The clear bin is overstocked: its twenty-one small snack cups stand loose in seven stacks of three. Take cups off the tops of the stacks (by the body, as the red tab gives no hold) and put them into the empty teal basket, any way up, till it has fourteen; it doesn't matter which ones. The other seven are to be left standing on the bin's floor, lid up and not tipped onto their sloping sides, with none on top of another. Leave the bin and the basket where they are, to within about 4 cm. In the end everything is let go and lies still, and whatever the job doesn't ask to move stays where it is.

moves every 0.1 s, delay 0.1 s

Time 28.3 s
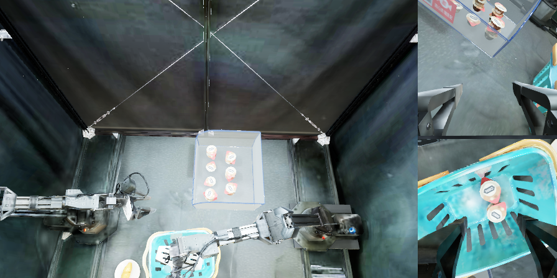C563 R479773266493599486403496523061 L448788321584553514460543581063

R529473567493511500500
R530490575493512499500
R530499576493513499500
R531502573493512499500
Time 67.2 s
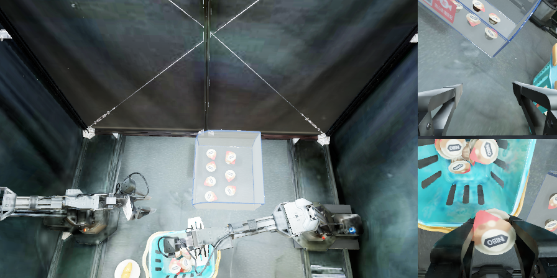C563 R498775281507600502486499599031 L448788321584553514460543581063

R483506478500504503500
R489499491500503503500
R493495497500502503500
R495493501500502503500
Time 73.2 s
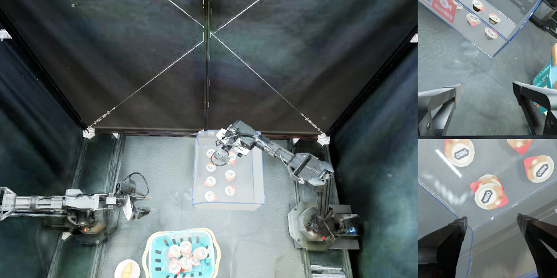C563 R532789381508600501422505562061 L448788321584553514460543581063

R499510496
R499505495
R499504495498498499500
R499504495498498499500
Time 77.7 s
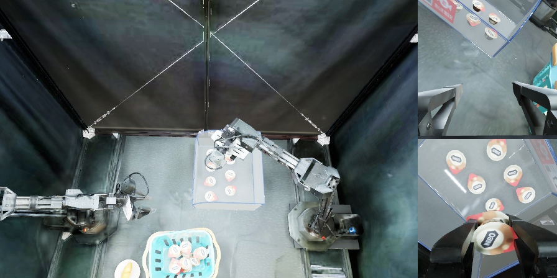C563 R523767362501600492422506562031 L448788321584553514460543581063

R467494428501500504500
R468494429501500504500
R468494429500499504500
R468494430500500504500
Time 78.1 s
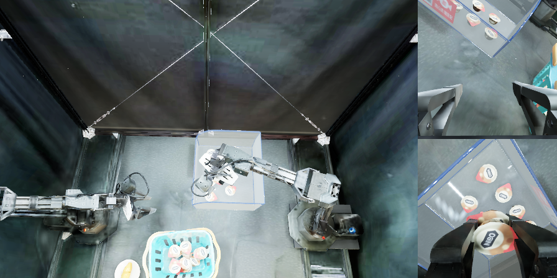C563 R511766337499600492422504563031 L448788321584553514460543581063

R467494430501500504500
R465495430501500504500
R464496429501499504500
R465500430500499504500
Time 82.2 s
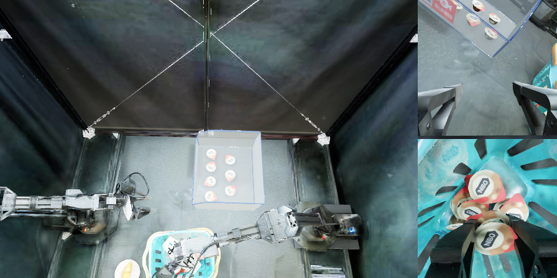C563 R477799270489599491424497565031 L448788321584553514460543581063

R500517501
R501513501501499498518
R502513501501499498518
R501512501501499498513
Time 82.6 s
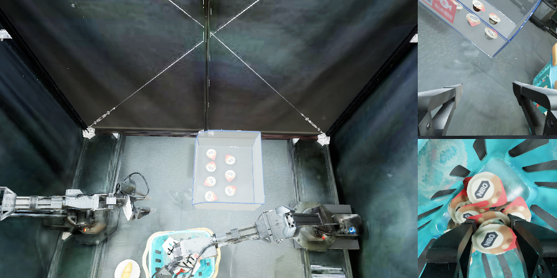C563 R477801270489599491424497564041 L448788321584553514460543581063

R502513502
R500502501
R500492501
R501470500
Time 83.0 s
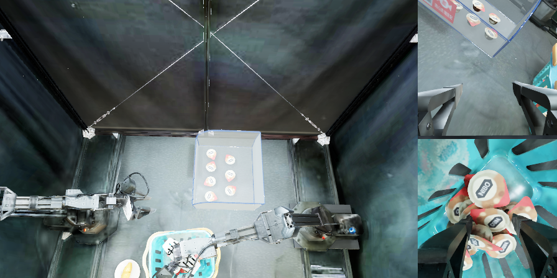C563 R477803270491599492423498564048 L448788321584553514460543581063

R500450500
R504433500500500502514
R507420500499500503514
R521421504499501503508
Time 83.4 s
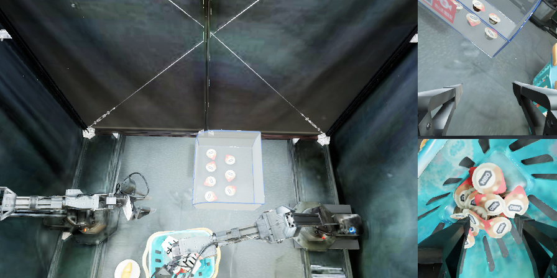C563 R479790271494600493423500563057 L448788321584553514460543581063

R535427508499501503500
R551443512
R562460515
R559476514
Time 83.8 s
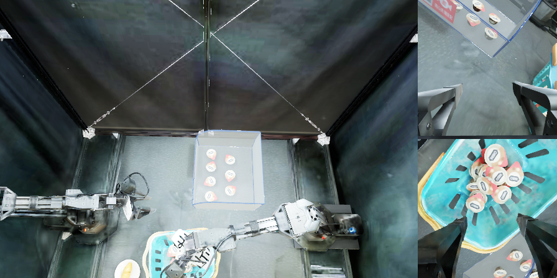C563 R492768274492599492423498563061 L448788321584553514460543581063

R553485513
R537492510
R526495507
R513498504
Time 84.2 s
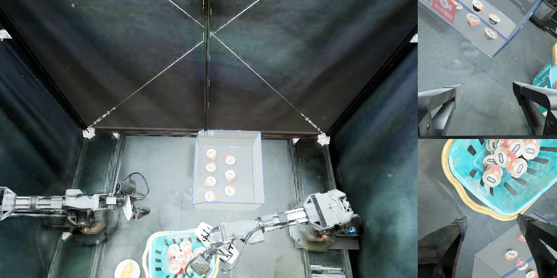C563 R509763278491599492423498564061 L448788321584553514460543581063

R505499502
R502500501
hold
hold
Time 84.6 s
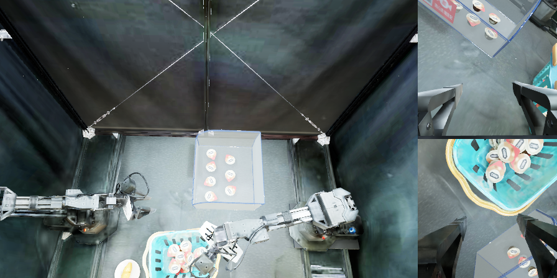C563 R511763278491599492423498564061 L448788321584553514460543581063

hold
hold
hold
hold
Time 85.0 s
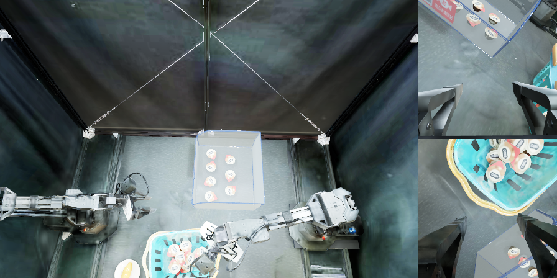C563 R511762278491599492423498564061 L448788321584553514460543581063

hold
hold
hold
hold
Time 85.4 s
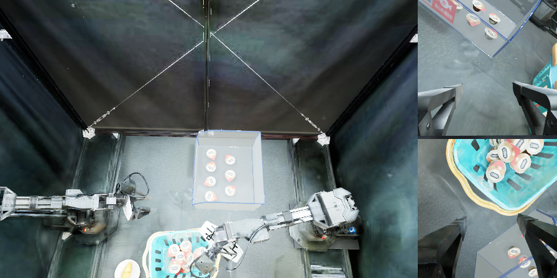C563 R511763278491599492423498564061 L448788321584553514460543581063

hold
hold
hold
hold
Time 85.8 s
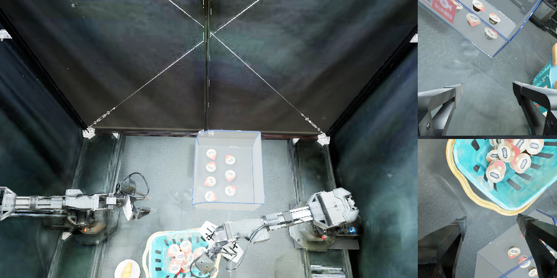C563 R511763278491599492423498564061 L448788321584553514460543581063

done
